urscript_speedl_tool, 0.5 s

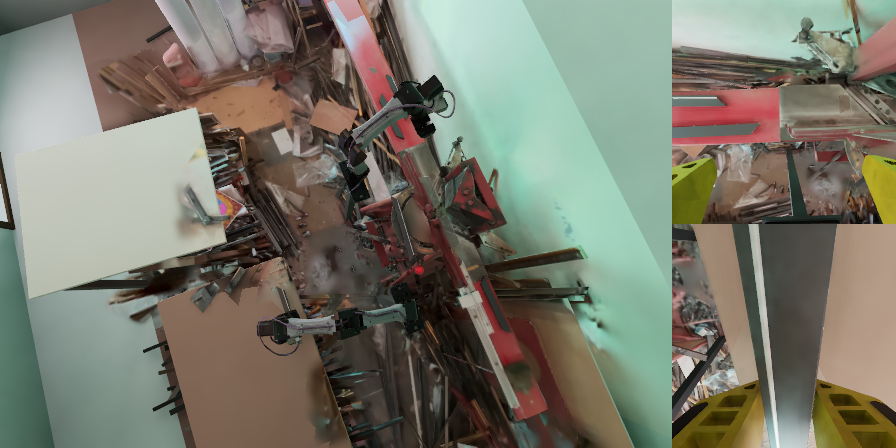R -201 1418 -152, -2 100 9, -94 1 -35, 27. L 330 1101 607, 43 89 14, 36 -2 -93, 94. Camera 1397, 0 98 18, 100 0 0

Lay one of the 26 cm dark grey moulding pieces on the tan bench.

speedl(in_tool([0.003, 0.000, 0.027, 0.00, 0.00, 0.00]), a=5) # right
rq_move(255) # right
speedl(in_tool([0.000, 0.000, 0.000, 0.00, 0.00, 0.00]), a=5) # left
rq_move(0) # left
